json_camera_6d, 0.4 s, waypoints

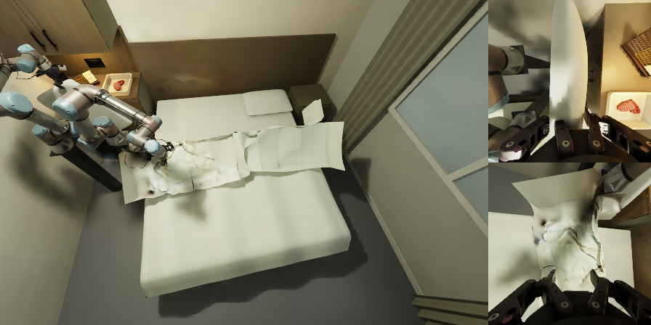R -551 -31 1357, -14 19 97, -11 -98 17, 75. L -1374 -588 1503, 14 48 86, -14 -86 50, 45. Camera 1695, 4 -51 -86
{"right": {"position": [-0.551, -0.031, 1.357], "rotation": [-0.984, 0.086, -0.156, -0.112, -0.979, 0.172], "gripper": 0.075}, "left": {"position": [-1.374, -0.588, 1.503], "rotation": [-0.980, 0.191, 0.056, -0.138, -0.856, 0.499], "gripper": 0.045}}

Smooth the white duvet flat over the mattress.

{"right": {"position": [-0.538, 0.117, 1.391], "rotation": [-0.988, 0.099, -0.115, -0.113, -0.987, 0.117], "gripper": 0.076}, "left": {"position": [-1.374, -0.590, 1.503], "rotation": [-0.980, 0.190, 0.056, -0.138, -0.856, 0.498], "gripper": 0.006}}
